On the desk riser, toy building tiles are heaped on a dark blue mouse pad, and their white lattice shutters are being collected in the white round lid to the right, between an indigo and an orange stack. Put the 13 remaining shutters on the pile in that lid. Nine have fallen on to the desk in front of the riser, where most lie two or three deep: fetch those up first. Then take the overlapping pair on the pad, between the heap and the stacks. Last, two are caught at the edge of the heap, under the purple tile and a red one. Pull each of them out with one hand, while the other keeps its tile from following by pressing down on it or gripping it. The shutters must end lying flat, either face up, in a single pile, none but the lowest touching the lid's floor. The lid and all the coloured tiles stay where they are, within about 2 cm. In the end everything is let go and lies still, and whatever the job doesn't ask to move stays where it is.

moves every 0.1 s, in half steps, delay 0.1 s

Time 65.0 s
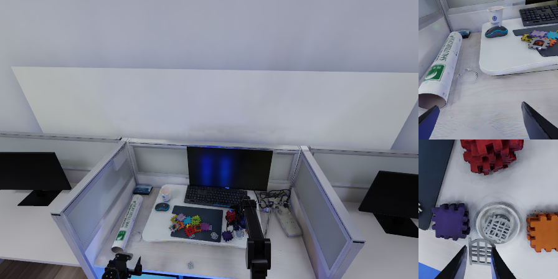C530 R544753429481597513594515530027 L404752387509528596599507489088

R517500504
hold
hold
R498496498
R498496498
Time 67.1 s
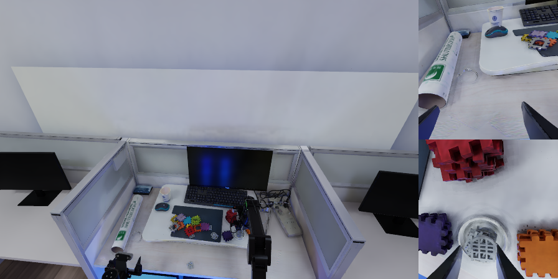C530 R545759431476596511593519532038 L404752387509528596599507489088

R491484495
R481466492
R436458467502502498500
R395456445504504496500
R362476433506504495500
R358498433505506493500
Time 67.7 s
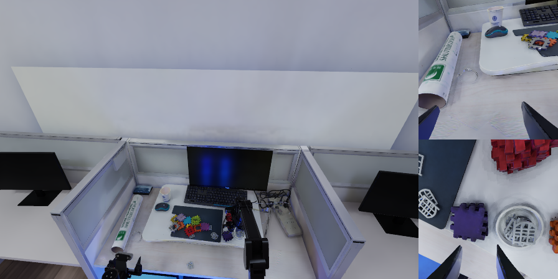C530 R526752421477597511593518532038 L404752387509528596599507489088

R360522433505508493500
R362532435505508493500
R366548438507510493500
R369556440507510493500
R386562450508510495500
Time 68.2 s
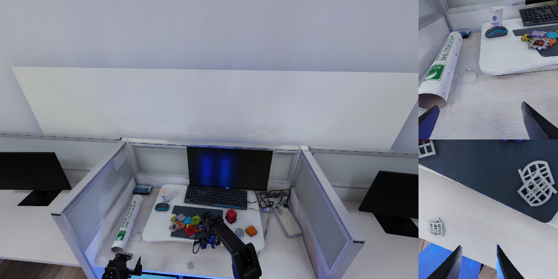C530 R492762403484598512594512531038 L404752387509528596599507489088

R401566459508510497500
R432562471506508497500
R450550483506508497500
R471532495506506497500
R486520502506504497500
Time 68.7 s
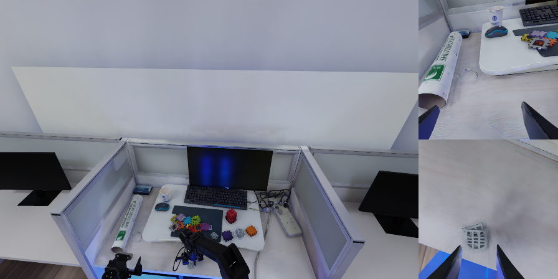C530 R475776394486598513595510528038 L404752387509528596599507489088

R496508504
R501504506
R500502504
R502502504
R502502504
R500500504
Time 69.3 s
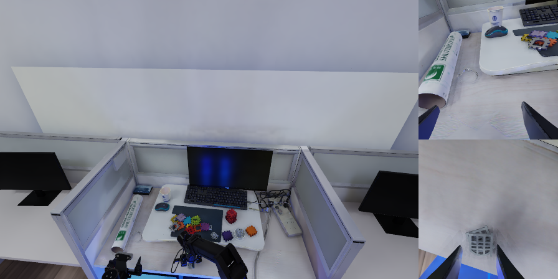C530 R475777394486598515596509528038 L404752387509528596599507489088

hold
hold
hold
hold
R502514500500502500500
R504528500
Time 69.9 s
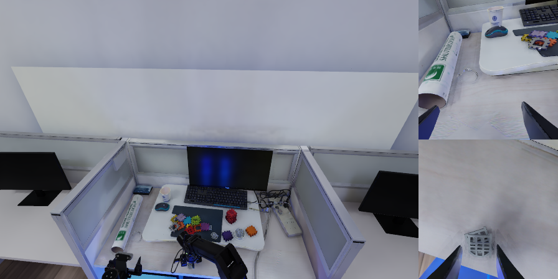C530 R475777395487598516596509527038 L404752387509528596599507489088

R504530500
R502522502
R502514502500502502483
R504514498498502500483
R501514494496502500490
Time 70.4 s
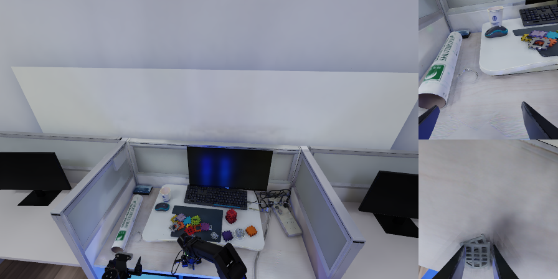C530 R476780396487597518596508526027 L404752387509528596599507489088

R501512492494500501494
R501514492494500501494
R501514492494498501494
R510490497494498501504
R520466502
R556436518496496498500
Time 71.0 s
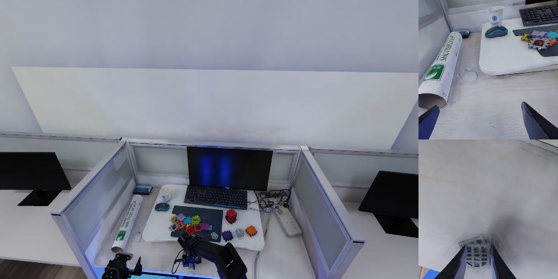C530 R477779396487598516596508525027 L404752387509528596599507489088

R585408539500492500500
R613408554500490500500
R629418554498488498500
R635434553496486498500
R637440555498484500500
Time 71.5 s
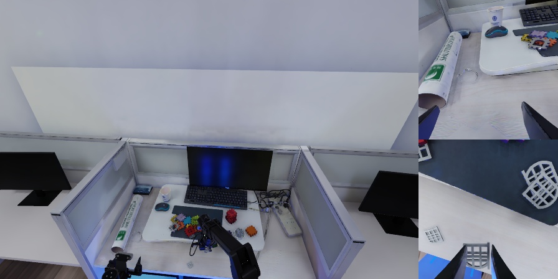C530 R507758412486598516595508529027 L404752387509528596599507489088

R637454557498482500500
R639464559496482500500
R627482552494484501500
R612490544496486502500
R582498533496486502500
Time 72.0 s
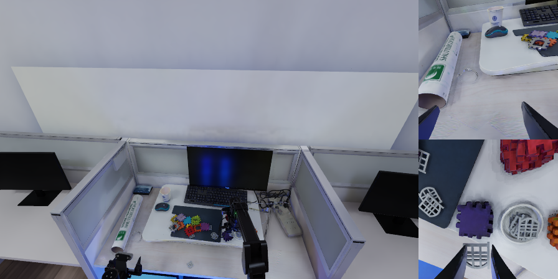C530 R536752426486598515593508535027 L404752387509528596599507489088

R561502525496488504500
R531504511496492504500
R516504502498496504500
hold
hold
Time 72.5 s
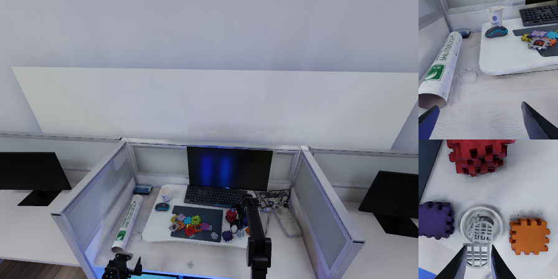C530 R546753429485598513592509539027 L404752387509528596599507489088

R496498498
R496498498
hold
hold
hold
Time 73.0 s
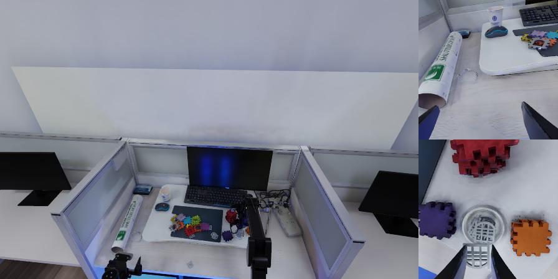C530 R545752430483598513591510540027 L404752387509528596599507489088

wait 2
R497506506502500500500
R496514515506500499500
R496526517508500499500
R496534515508500499500
R497524510
R499508508
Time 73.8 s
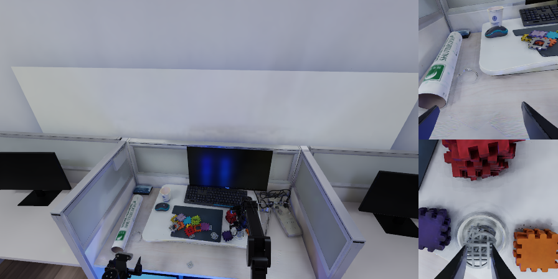C530 R545759431483597515591509540027 L404752387509528596599507489088

R501498506504500500514
R500496504502500500511
R500494502502502500506
R500496502
hold
